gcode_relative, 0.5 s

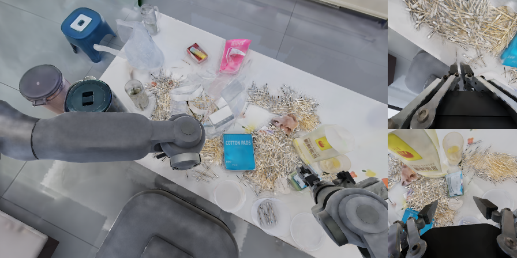R 394 -287 112, 31 -13 -94, -57 -82 -7, 88. L 265 88 78, -10 -3 -99, 60 -80 -4, 10. Camera 213 32 753, 27 14 -95, 45 -89 0

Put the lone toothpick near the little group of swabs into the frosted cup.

T1 G91 G1 X12.8 Y-11.4 Z-1.2 A-2.8 B2.0 C1.0 S88.2
T2 G91 G1 X0.0 Y0.0 Z0.0 A0.0 B0.0 C0.0 S10.8
